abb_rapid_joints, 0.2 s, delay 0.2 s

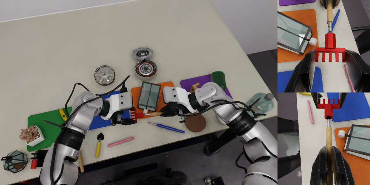R joints -45 -51 33 3 27 31 66, 306 -72 103, 9 76 -64, 99 -13 -1, 9. L joints -60 39 -47 27 -25 14 -74, 318 26 98, -9 -75 -65, -99 12 1, 42. Camera 68 60 712, 47 -10 -88, -20 -98 0
T_ROB_R: MoveAbsJ [-45.4,-50.8,32.6,3.3,26.8,30.7,66.0], vmax, fine, tool0;
T_ROB_R: g_MoveTo 9.5;
T_ROB_L: MoveAbsJ [-60.3,39.3,-46.6,26.8,-25.1,14.0,-74.4], vmax, fine, tool0;
T_ROB_L: g_MoveTo 41.6;

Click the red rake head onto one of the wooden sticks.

T_ROB_R: g_MoveTo 0.0;
T_ROB_L: MoveAbsJ [-60.4,39.7,-46.6,24.9,-25.1,16.0,-73.6], vmax, fine, tool0;
T_ROB_L: g_MoveTo 0.0;
